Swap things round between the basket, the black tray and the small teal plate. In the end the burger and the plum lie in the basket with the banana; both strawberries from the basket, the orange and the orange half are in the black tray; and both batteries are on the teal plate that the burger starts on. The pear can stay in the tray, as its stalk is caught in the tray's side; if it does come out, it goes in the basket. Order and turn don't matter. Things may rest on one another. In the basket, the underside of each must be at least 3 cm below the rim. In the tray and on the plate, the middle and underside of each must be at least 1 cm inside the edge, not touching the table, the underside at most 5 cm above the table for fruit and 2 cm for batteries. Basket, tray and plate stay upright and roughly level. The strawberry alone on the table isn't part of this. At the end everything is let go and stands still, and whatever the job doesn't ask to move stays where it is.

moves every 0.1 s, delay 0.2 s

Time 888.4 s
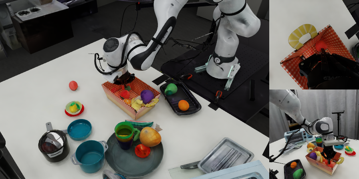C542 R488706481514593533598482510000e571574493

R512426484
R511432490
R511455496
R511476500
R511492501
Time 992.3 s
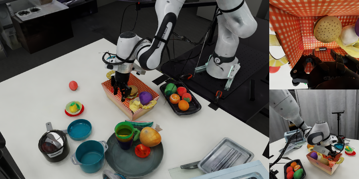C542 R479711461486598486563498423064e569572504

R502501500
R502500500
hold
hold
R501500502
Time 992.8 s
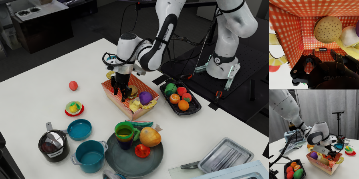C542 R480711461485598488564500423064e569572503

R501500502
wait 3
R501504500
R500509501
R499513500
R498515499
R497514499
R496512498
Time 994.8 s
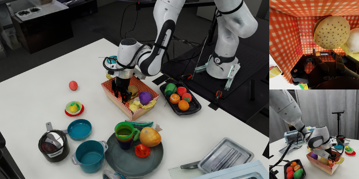C542 R479718461485598488564501423055e566576502

R499502499500499499460
R499502499500499499460
R499502499500500499460
R499502499
R499502499
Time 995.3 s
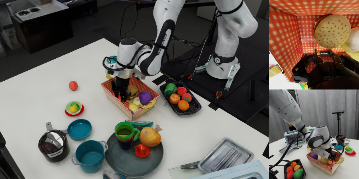C542 R479718461485598488564501423049e566575502

R499502499
R499502499
R504496501500500497490
R509490503501500496490
R512477506501500496490
R514464508501500497490
R515448512
R517437516
R520429521
R522426524
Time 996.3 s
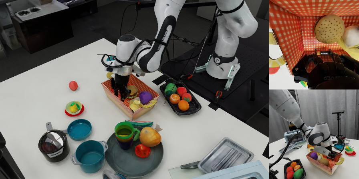C542 R479711462486598489564500423049e569572503

R518435518499499499490
R514445511498499501490
R514465505498498500490
R516481502498498499490
R517491502498498498490
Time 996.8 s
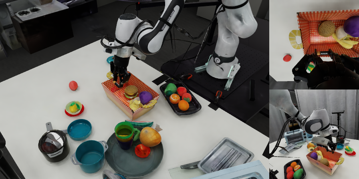C542 R478689467484598490562502422049e580561507

R516495502498498498490
R514494502498498498490
R513493502498498499490
R512493502498498499490
R512493502498497499490
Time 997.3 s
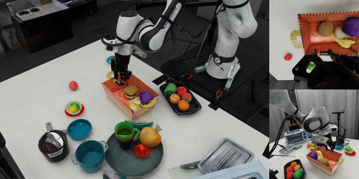C542 R479688467484598490562502422049e581560508

R512492502498497499490
R512492502498498499490
R512492502
R512492502
R512492502
R512492502
R511493502
R509494502
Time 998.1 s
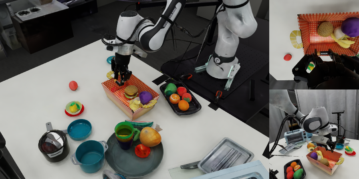C542 R480688467485598489563501422049e582560508

R506496501
R504498500
R502499500
hold
hold
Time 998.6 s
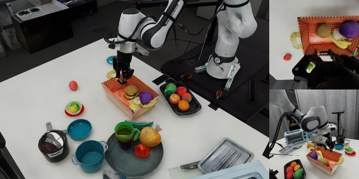C542 R482686467485598488563500423049e584558509

hold
R499498514501499499490
R496495529
R496495529
R494494536502500498490
R495495539502500498490
R493495543502500497490
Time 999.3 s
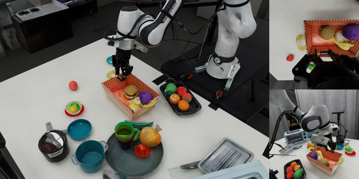C542 R481685474486598488564500423049e584558511

R493496535
R492497536502499498490
R489498537
R487498542502499498490
R488498534
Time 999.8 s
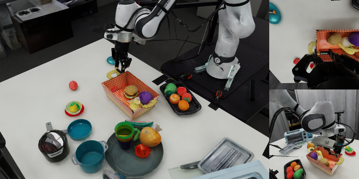C542 R480684489488599490564500423049e585557515

R486499536
R485500537502500498490
R484501542502500498490
R484501534
R483503536502500498490
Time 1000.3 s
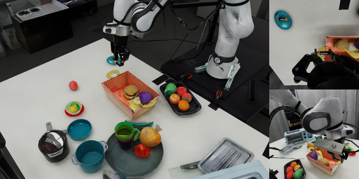C542 R478683503490599492564500424049e584557518

R482505538502499498490
R480506544503499497490
R481507537502499498490
R480507539503500498490
R479507540503500498490
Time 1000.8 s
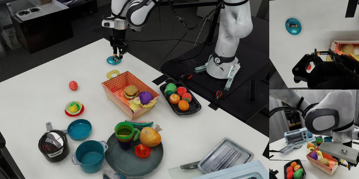C542 R475682517492599494565500424049e583557522

R478507545503499497490
R480506538503499498490
R480507541503499498490
R480507543504499498490
R479507548504499497490
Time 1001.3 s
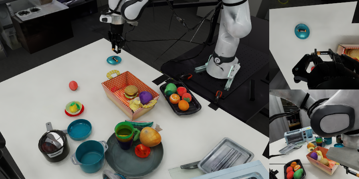C542 R472682531494600495565500424049e580560525

R481507541504499497490
R480511543504499497490
R479515544505499497490
R479518549505499497490
R481517540505499497490
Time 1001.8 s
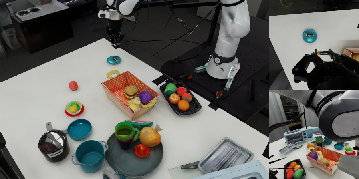C542 R469682545496600496565499424049e577562529

R482528532504499498490
R483539525504499498490
R484542520504499499490
R484549516504499500490
R483552514504499501490
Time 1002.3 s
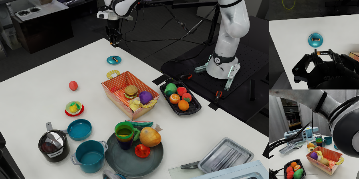C542 R467688555499600497565498424049e571567532

R483550511504499501490
R483546510504499501490
R483540509504499502490
R483534508503499502490
R484529508503499502490
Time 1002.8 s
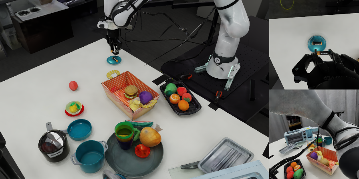C542 R467704557501600497565498424049e565574534

R485525507503499502490
R485522507503499502490
R485520506503499502490
R485517506503499503490
R487517506503499502490
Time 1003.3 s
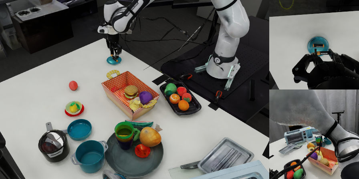C542 R467711557501600498565498424049e561579534

R489517505
R490518504502499501490
R489516505
R488514505
R487511505502499502490
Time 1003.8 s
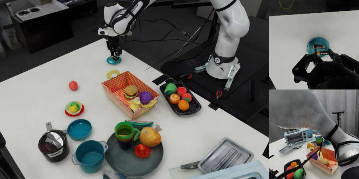C542 R467714558502600498565497424049e560580535

R487510505502499502490
R487510505502499502490
R487510505502499502490
R487510505502500502490
R487510505502500502490
R489510505502500502514
R490508504502500501513
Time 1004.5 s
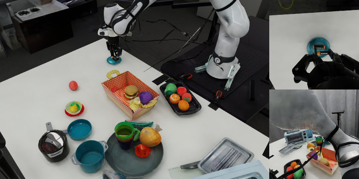C542 R467714558502600498565497424049e560581535

R491507504502500501513
R492506504502500501507
R493506504
R493506503
R493506503
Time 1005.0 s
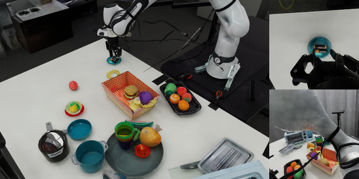C542 R466715558501600498565498424062e559582535

R493507503
R493507503
R493507503
R493506503
R493506503
R494506503
R495505503
R495505503
R495504503
R495504503
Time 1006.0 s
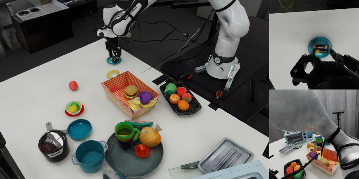C542 R465716558501600498565498424062e559582535

R495504503
R495504503
R496504503
R497503502
R498502501
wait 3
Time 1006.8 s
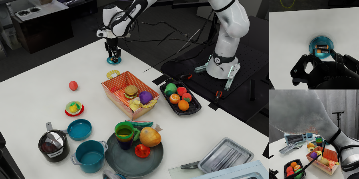C542 R464717559501600499566499425062e558583535

hold
R503487500
R506474499500501498500
R505453499
R507435498
R508423498500500497500
R510418498500500497500
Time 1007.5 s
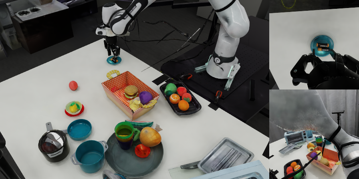C542 R463712559500600500566500425062e560581535

R511420498500501497500
R512424499499501497500
R513439499499501497500
R513453499499500497500
R513472498500500496500
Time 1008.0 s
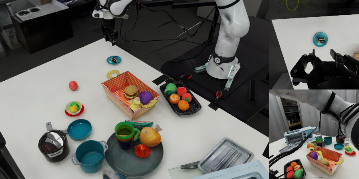C542 R461684559499600500566500425062e568571533

R512486498500500496500
R511494498500500496500
R510496498499501497500
R510496497499501497500
R510496497499501497500
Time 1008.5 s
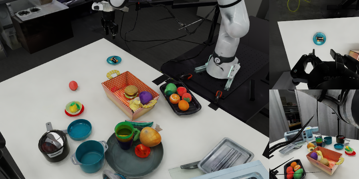C542 R462676559500600500566500425062e571567533

R510496497499500497500
R510496497
R510496498
R510496498
R510496497
R510496497
R510496497
R510496498
R510496497
R508495498
R507495498
R507495498
R506495498
R506495498
R506495498
R506495498
R506495498
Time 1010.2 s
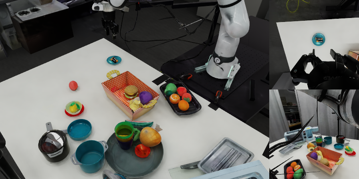C542 R463676559501600500566499425062e571567533

done
